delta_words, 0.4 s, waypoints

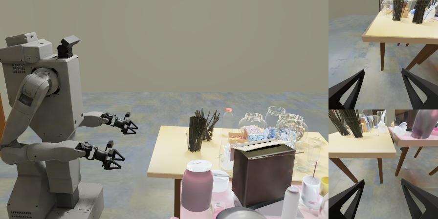R -242 870 1514, 94 34 -8, -8 0 -100, 89. L -205 886 1998, 92 38 -8, -8 -2 -100, 89. Base. Camera 881, 0 34 94, 100 0 0

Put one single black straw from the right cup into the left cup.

B518500500
